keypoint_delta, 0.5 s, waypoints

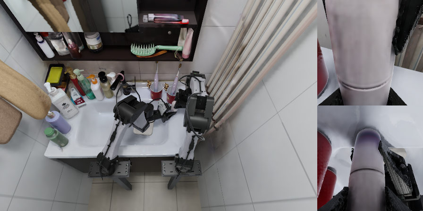R 117 821 536, -44 90 3, -8 0 -100, 38. L 110 884 535, 93 11 36, 37 0 -93, 39. Camera 917, 2 84 54, 100 -2 0

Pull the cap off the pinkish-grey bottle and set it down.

R499457500498500462504500537 L499503497485513534513515462
